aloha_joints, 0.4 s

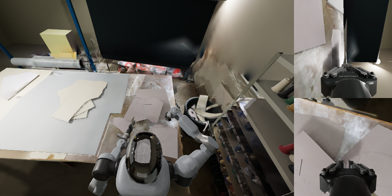R joints -10 44 -29 96 155 19 78, 562 -204 154, 33 13 -94, -88 -33 -35, 14. L joints 82 -72 -19 -93 -103 3 9, 547 143 85, 95 -29 -9, 8 -3 100, 2. Camera -130 -2 1260, 66 1 -75, 6 -100 3
[1.430, -1.261, -0.331, -1.624, -1.797, 0.051, 0.162, 0.02, -0.180, 0.770, -0.503, 1.683, 2.706, 0.338, 1.355, 0.14]

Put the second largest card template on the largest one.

[1.281, -1.295, -0.283, -1.519, -1.794, 0.055, 0.110, 0.00, -0.180, 0.770, -0.503, 1.683, 2.706, 0.338, 1.355, 0.15]
